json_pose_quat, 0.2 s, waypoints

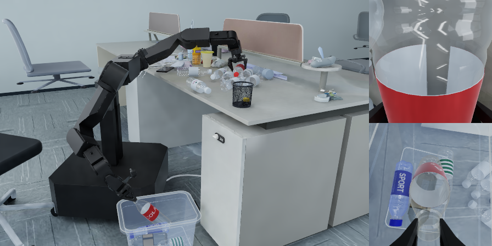R 130 -445 281, 64 17 -75, 48 -85 21, 21. L 645 306 770, 25 -1 -97, -96 15 -25, 75. Camera 528 -1825 1189, -10 93 -34, 99 11 0
{"right": {"position": [0.130, -0.445, 0.281], "rotation": [0.012, 0.894, 0.274, 0.354], "gripper": 0.021}, "left": {"position": [0.645, 0.306, 0.770], "rotation": [0.090, -0.646, 0.753, -0.087], "gripper": 0.075}}

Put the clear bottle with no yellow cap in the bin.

{"right": {"position": [0.139, -0.442, 0.281], "rotation": [0.013, 0.892, 0.264, 0.366], "gripper": 0.011}, "left": {"position": [0.645, 0.306, 0.769], "rotation": [0.091, -0.645, 0.754, -0.087]}}
